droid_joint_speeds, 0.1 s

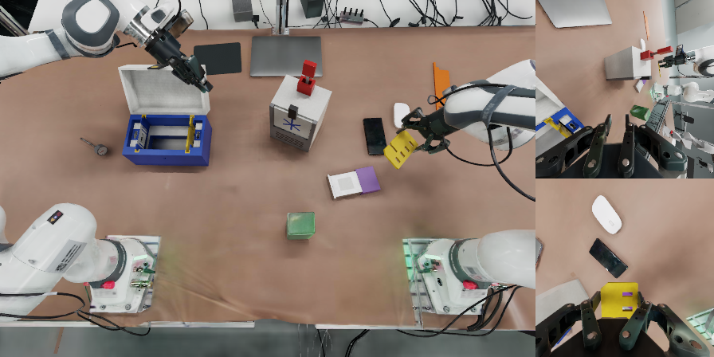R joints -1 -19 14 -161 39 144 27, 362 -395 155, 3 33 -94, -71 -66 -25, 72. L joints 59 58 -90 -115 14 116 -7, 473 225 295, -35 -61 -71, -35 -62 70, 28. Camera -16 32 933, 31 2 -95, 0 -100 -2

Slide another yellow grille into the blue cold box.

[0.16, -0.03, 0.09, 0.06, 0.15, -0.04, 0.14, 0.63, -0.01, -0.01, 0.00, 0.01, -0.01, 0.00, 0.00, 0.67]
